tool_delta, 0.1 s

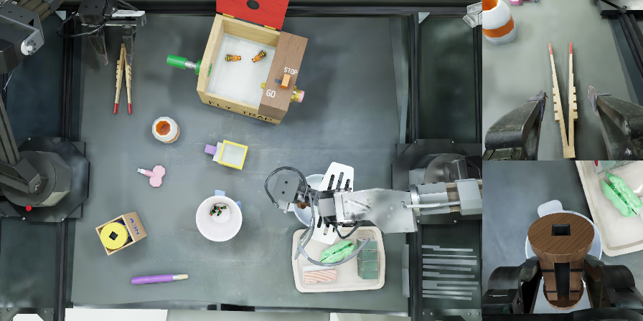R 187 795 -42, 10 100 -2, -30 1 -95, 38. L -292 851 293, -2 55 -83, -100 -2 1, 44. Camera 910, 0 100 6, 100 0 0

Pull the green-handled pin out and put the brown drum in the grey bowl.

R500500500500500500482 L500500500500500500501
